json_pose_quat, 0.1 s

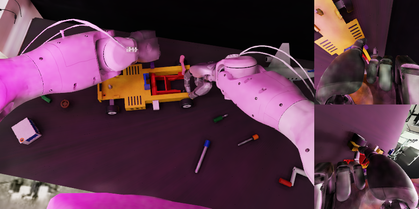R 509 -59 54, -40 25 -88, -91 -23 34, 4, tips -41 -90 193, -40 -99 191, -26 -78 97, -6 -81 91, 13 -87 80. L 597 109 112, 43 27 -86, 62 -78 6, 36, tips -51 76 194, -51 121 194, -28 80 95, -8 83 91, 11 89 80. Camera 220 2 802, 30 5 -95, 16 -99 0
{"right": {"position": [0.509, -0.059, 0.054], "rotation": [0.031, 0.748, -0.619, -0.239], "gripper": 0.004, "thumb": [-0.041, -0.090, 0.193], "index": [-0.040, -0.099, 0.191], "middle": [-0.026, -0.078, 0.097], "ring": [-0.006, -0.081, 0.091], "little": [0.013, -0.087, 0.080]}, "left": {"position": [0.597, 0.109, 0.112], "rotation": [0.058, -0.908, -0.327, -0.256], "gripper": 0.036, "thumb": [-0.051, 0.076, 0.194], "index": [-0.051, 0.121, 0.194], "middle": [-0.028, 0.080, 0.095], "ring": [-0.008, 0.083, 0.091], "little": [0.011, 0.089, 0.080]}}

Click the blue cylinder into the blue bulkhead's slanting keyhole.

{"right": {"index": [-0.040, -0.099, 0.192]}, "left": {"position": [0.610, 0.155, 0.101], "rotation": [0.112, -0.848, -0.426, -0.295], "gripper": 0.038, "thumb": [-0.052, 0.076, 0.194], "ring": [-0.009, 0.083, 0.091]}}
